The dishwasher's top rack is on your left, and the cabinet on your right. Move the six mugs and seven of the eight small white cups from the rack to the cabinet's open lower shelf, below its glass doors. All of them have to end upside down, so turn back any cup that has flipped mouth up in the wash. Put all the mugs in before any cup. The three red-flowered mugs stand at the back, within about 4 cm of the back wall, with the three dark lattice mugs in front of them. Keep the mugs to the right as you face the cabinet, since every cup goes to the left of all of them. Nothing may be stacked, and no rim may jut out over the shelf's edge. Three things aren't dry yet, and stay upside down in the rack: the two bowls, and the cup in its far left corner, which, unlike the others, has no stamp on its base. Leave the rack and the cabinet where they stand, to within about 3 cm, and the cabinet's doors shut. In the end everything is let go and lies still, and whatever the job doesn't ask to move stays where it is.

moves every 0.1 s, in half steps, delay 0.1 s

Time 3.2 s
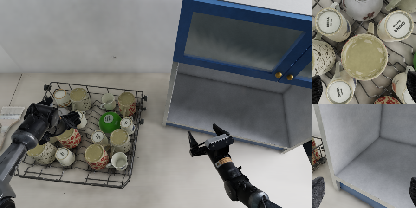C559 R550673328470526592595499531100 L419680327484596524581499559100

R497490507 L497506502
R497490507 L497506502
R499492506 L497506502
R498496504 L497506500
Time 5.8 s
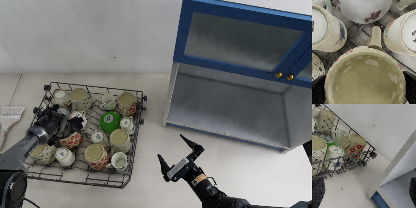C559 R518671311449522583572457555100 L416699332483596523580500560080

R492500506 L500502500500500500486
L500476503503500500486
L500452507504500499486
L501424509507500500490
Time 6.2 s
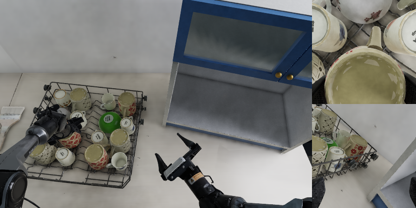C559 R517671311448522583571456555100 L416699332482596522580501560080

L501398514510502500490
L502410516512502499490
L503410515510502500490
L503406508507502500490
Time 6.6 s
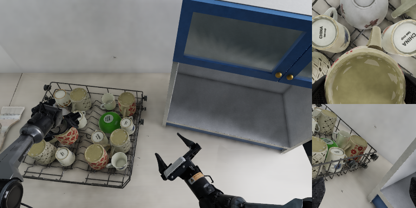C559 R517671312448521583571457556100 L416688333482595524580500560080

L520404510508502497490
L537404520514502495490
L560420528517500493490
L575432532520500490490
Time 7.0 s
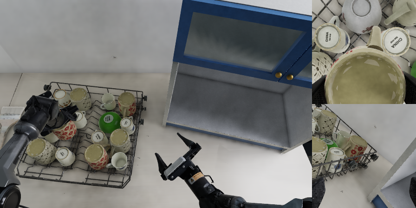C559 R517671312448521583571457556100 L419677335482595526580499560080

L585442532521500488490
L587446531519498486490
L590450529519498486490
L590452526518498484490
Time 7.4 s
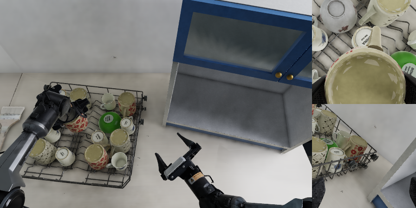C559 R517671312448521583571457556100 L431672339487593534579490560080

L592456522518500484490
L591454521517500483490
L593454517517500483490
L593454517517500483490
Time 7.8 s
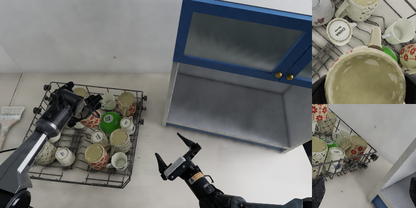C559 R517671312448521583571457556100 L445669342492592538578481560080

L595454513516500481490
L596456510516500481490
L598456506515500479490
L597458502515500479490
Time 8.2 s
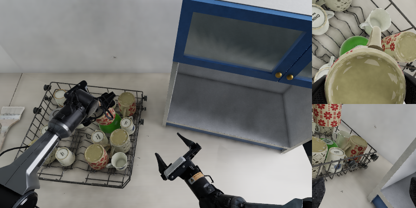C559 R517671312448521583571457556100 L458667342498591542576474560080

L599460498514500478490
L600462495514500478490
L599464490512500479490
L598464489511502477490
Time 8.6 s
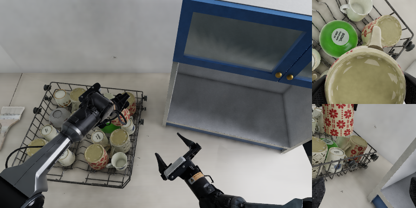C559 R517671312448521583571457556100 L472666340504590544573467560080

L594470484509502479490
L594474479508502480490
L593478475506500481490
L593480472503500480490
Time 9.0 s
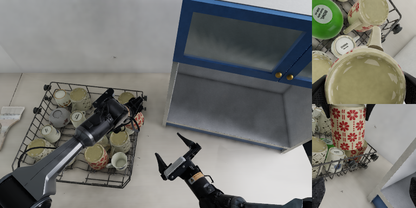C559 R517671312448521583571457556100 L485667336510589544570463561080

L567474484506500484490
L560474484505502486490
L557472484505502486490
L557474484504500485490
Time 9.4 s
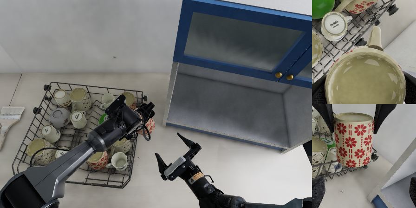C559 R517671312448521583571457556100 L494669332512590542569461562080

L545472487505502486490
L541472488506502488490
L537470490506502488490
L537470490506500488490
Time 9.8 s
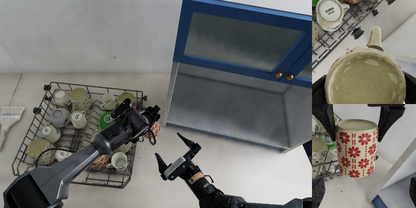C559 R517671312448521583571457556100 L498670329514590541568461563080

L536470492506502488490
L533468494506502488490
L531468495506502488490
L532468497506502488490
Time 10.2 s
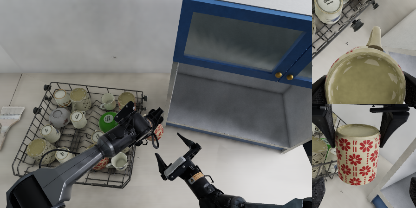C559 R517671312448521583571457556100 L501671327515590541567461563080

L534468495506502488490
L528468497507502490490
L523466501507502490490
L520466503507504490490
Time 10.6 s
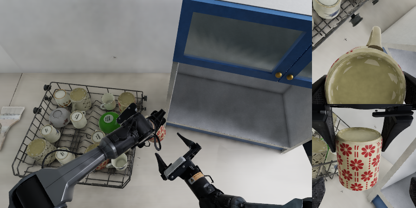C559 R517671312448521583571457556100 L503671326515590540566461564080

L516466506507504490490
L516466506507504490490
L518466504506502491490
L514468502507502493490
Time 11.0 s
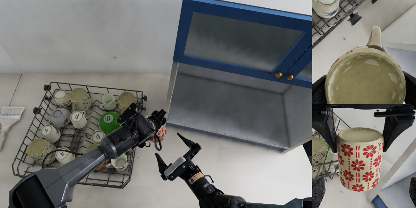C559 R517671312448521583571457555100 L504670326517590541566459563080

L508476501505502494490
L503486498
L502492499
hold
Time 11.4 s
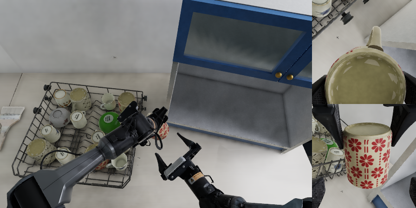C559 R517671312448521583571457556100 L505667327519588543565456562080

hold
hold
R490502520
R476504539503500500500
R466506552
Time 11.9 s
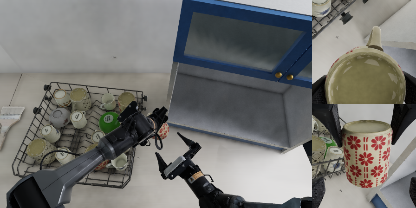C559 R517672314449522583571456555100 L505667326519588543565456562080

R461506555504496502500
R474500539505498504500
R476498535
R476496535
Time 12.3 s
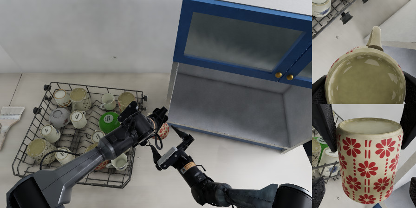C559 R512675321449522583570455555100 L505667326520588543565456562080

R475496538
R480494524
R482492520
R484492519
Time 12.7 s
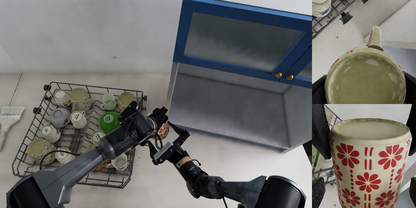C559 R509676326449521583570455555100 L505667326520588543565456562080

R485492521
R487494519
R486494518
R487494517
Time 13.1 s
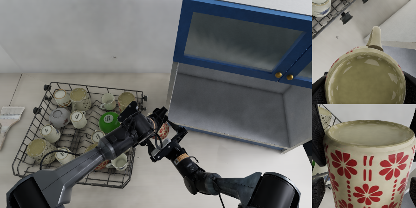C559 R508676329449521583571455555100 L505667326520588543565456562080

R486496515
R490496510
R492496506
R495494504
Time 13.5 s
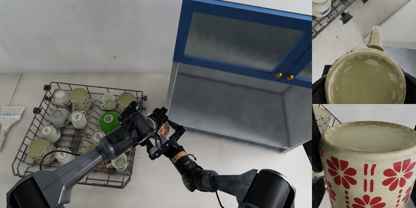C559 R507676330449521583570455555100 L505667326520588543565456562080

R495492504
R495492504
R494492505
R495494504501498502464
R497498502500498500464
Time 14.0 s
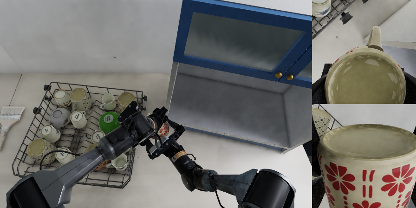C559 R506675331448520583571455555087 L505667326520588543565456562080

R498500501500498500478
R500502500500500500484
R500502500500500500484
R500502500500500500484
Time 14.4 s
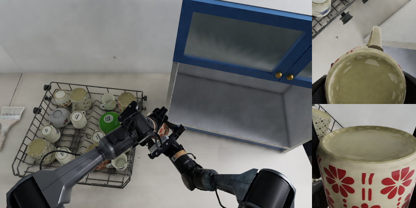C559 R506675331448520583571455555081 L505667326520588543565455562080

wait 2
L500500500498500501521
L499498498498500501521
R510486503509500506490 L496486491498500501516
R519460509522502516490 L489484481495498504500
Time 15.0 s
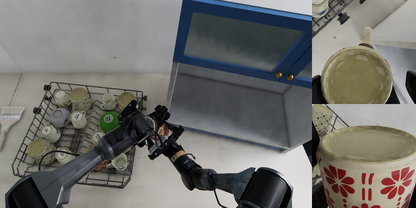C559 R506678331448523582570456556081 L505665327521587544565454561099

R537478503518504514490 L470480475495504511500
R549500497509506509490 L450480475494510516500
R563518489498510501490 L430496481493518525500
R568524488494514499490 L416514486489524530500
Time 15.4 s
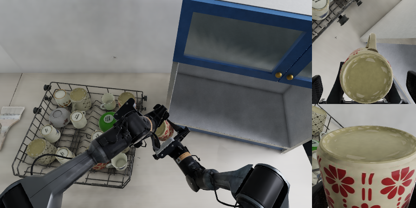C559 R513681330450520584572456553081 L502657323522587545570455555099

R574508501497520502490 L403534491487528534500
R581488513501524509490 L400542491487530534500
R582462532508530514490 L405544487487532534500
R579444542514532519490 L407542483488532531500
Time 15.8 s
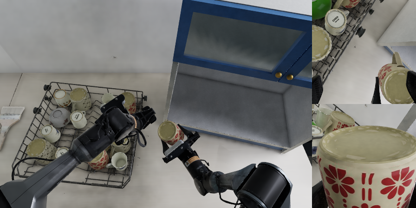C559 R526685331460526588577458548081 L488659323515591540585467542099

R571432550517532520490 L407542481485532531500
R567430553518532522490 L409542477484534529500
R564428558520530520490 L410542471483534527500
R562428559520530520490 L411544468481536526500
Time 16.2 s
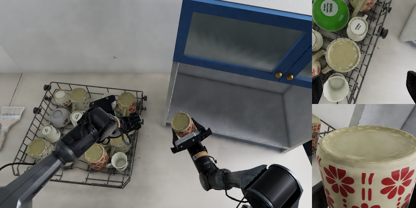C559 R537680338474520594587463532081 L475662321510593534595481524099

R564432558518530519490 L412544463480536524500
R567436555518530519490 L415544460482536523500
R570444553517530517490 L417546454481538521500
R573448553516528516490 L419546452480538520500
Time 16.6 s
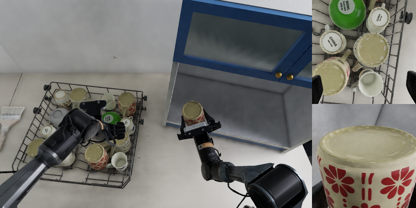C559 R547674347488513598594469516081 L462666316507596528600492503099

R575456552512528513490 L424550449477538516500
R575464549511528512490 L429552445476538515500
R575470547511526512490 L446560453477528512500
R579472544510526510490 L460566462478520511500
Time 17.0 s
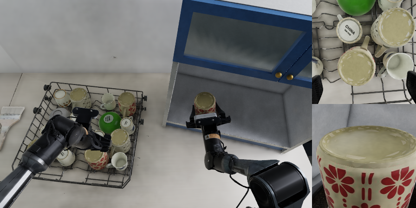C559 R559671355502511599597475501081 L451672310505598520598499480099

R581474540510526510490 L479564478483508507500
R580474539510526510490 L490558493488502504500
R582476535510526510490 L495542496490498503500
R583478534511526509490 L495532496490496503500
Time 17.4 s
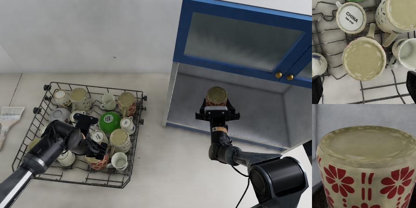C559 R572671362516511598597480487081 L450678308503599516597501475099

R584478531511524509490 L494524492490494503500
R584480528510524507490 L493522490491494501500
R585478525512524506490 L493522490491494501500
R586478524512522506490 L493522490490496503500
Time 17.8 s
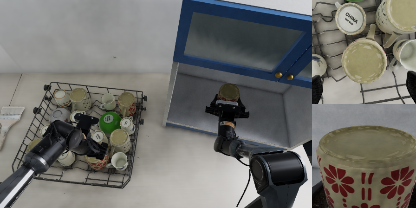C559 R586673366528511595595484474081 L449679308503599516597501475099

R587480521512522506490 L494518492491496501500
R587480519512522506490 L495512494493496500500
R583480516512522503490 L498506494
R584480514512520503490 L499502496
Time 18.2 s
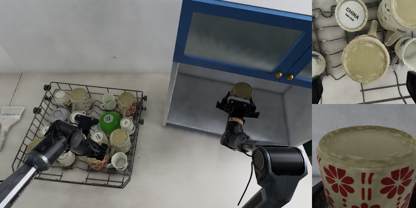C559 R600675369540511591592489462081 L449681308503599513597500477099

R584478511512520503490 L499502496
R587478509512520503490
R586478507514520502490
R585480505514520502490
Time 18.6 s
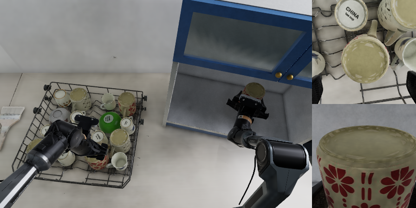C559 R615677370550512586587493451081 L449681308503599513597500477099

R584480504513518501490
R584478504513518501490
R584478504513518501490
R583478502512518499490
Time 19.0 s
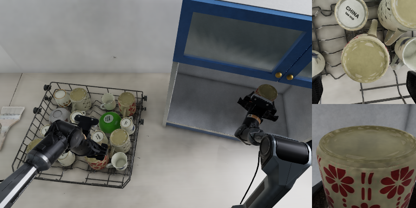C559 R629679369559512580581497441081 L449681307503599512597500477099

R583478506513516498490
R584478511513514498490
R575476529512510496490
R567474548511504495490
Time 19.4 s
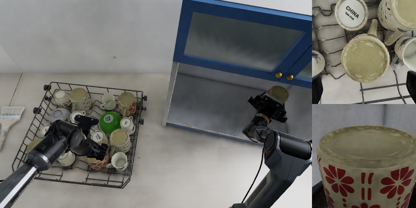C559 R643682370565512575575500434081 L449681307503599512597500477099

R558474560510502493490
R550476563507500493490
R534472544506500491490
R516486526503498493490
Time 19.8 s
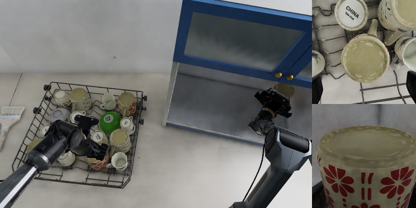C559 R651685379566512574575502434081 L449681307503599512597500477099

R504496509499498496490
R499502506499498498490
R499498506499498498490
R501486504
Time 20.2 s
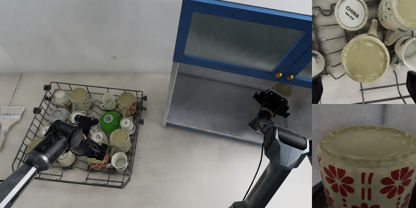C559 R651691380565517574575500434081 L449681307503599512597500477099

R501480504504500495490
R501476504505500494490
R501478504504500495490
R502482503
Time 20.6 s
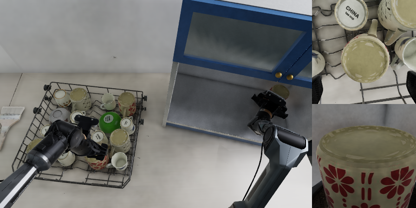C559 R651693380564518574576500435081 L449681307503599512597500477099

R501488504502500496490
R501492504
R500494503
R500492503
R500492503
R500492503
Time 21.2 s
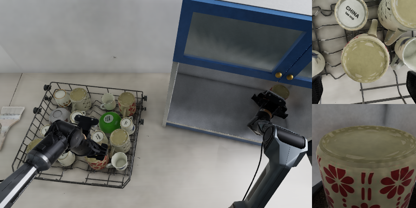C559 R651693380565517574576500435081 L449681307503599512597500477099

R500492503
R500492503
R500492503
R500492500
R500492500
R500494500
R502494499
R502494499
R500494500
R500494500
R500496500
R500496500
R500496500
R500496500
R500496500
R500496500
R500496500
hold
R500496500500500500515 L502522503
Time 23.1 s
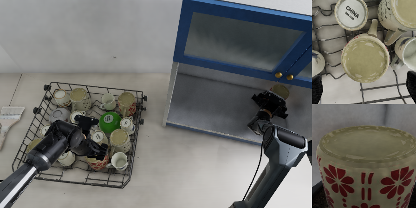C559 R651693380565517574576499435081 L449681307503599512597500477099

R502496499500500500515 L504546505497502500500
R500498500500500503511 L505564506
R497514500496498505500 L508570514
R484518484495498506500 L507564517
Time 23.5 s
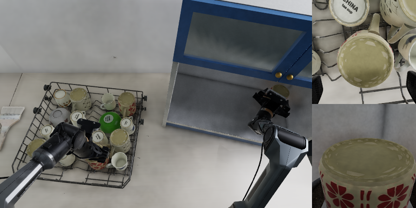C559 R651690380565514575575499434094 L449690306502600508597500478099

R473514470495498506500 L507558517
R456510453494498505500 L506540515
R445504444496498505500 L505524514
R431496451496492505500 L504510512
